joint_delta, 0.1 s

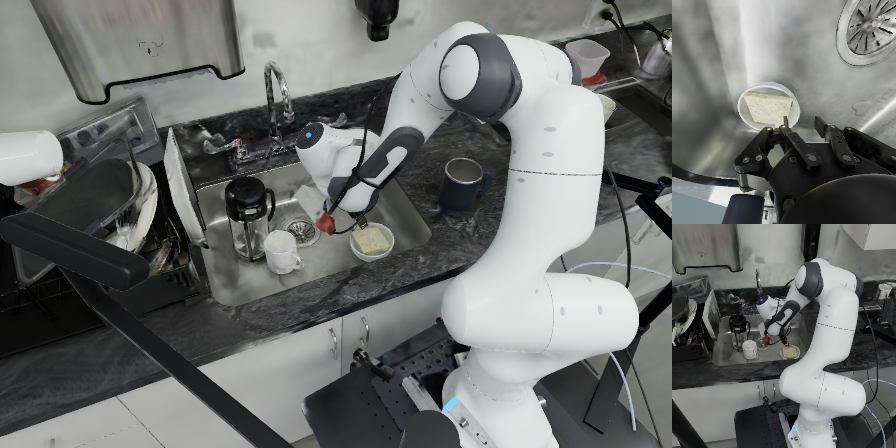R joints -32 38 33 -121 -63 133 136, 533 -48 80, -7 -38 -92, 100 -1 -7, 51. Camera -153 403 997, 57 -32 -75, -49 -87 0

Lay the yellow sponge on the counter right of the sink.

R342423562369582654403531
